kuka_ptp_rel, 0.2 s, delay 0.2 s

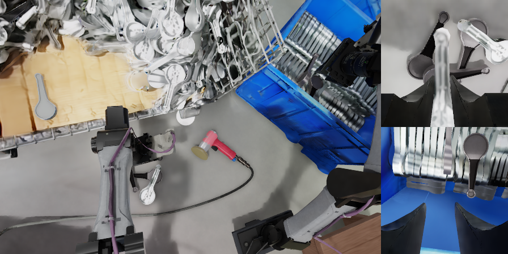R joints -28 127 135 -68 7 17, 444 -464 309, 39 -35 -85, -72 -70 -4, 37. L joints -9 122 86 -58 26 84, 359 121 112, -14 -42 -90, -99 6 13, 21. Camera 315 114 873, 12 -23 -97, -28 -94 19

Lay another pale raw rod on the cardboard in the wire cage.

R: GRIP(36.2)
L: PTP_REL {A1 0.05, A2 0.04, A3 0.18, A4 -0.15, A5 0.19, A6 0.00}
L: GRIP(0.0)
